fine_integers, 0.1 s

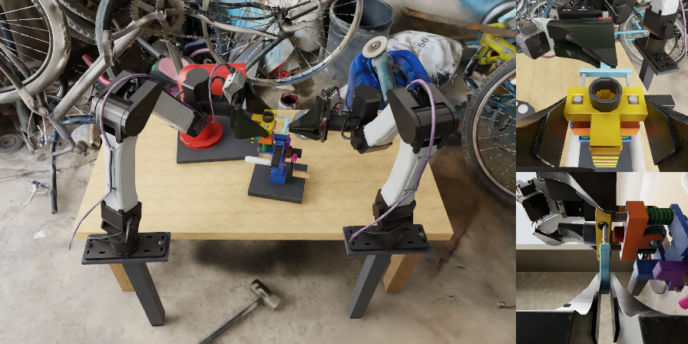R 242 -103 642, 18 98 -2, 1 -2 -100, 10. L 261 -35 644, -24 -97 4, -97 24 0, 78. Camera -578 26 1402, 66 -3 -75, -4 -100 0
24223,-10318,64187,-15855,1375,-1512,966,26129,-3467,64407,10056,-12824,10434,7796

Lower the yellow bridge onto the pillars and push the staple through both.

24326,-9911,64379,-15780,1479,-1558,0,26016,-3468,64505,10048,-12827,10436,3740
